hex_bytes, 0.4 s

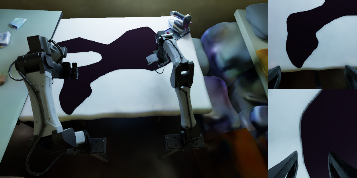R 178 862 676, -4 99 10, -44 -11 89, 48. L -301 587 404, -1 88 48, 100 0 3, 98. Camera 908, 1 88 48, 100 -1 0

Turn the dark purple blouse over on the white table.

7FB7F187B807812808885800800800800800800000
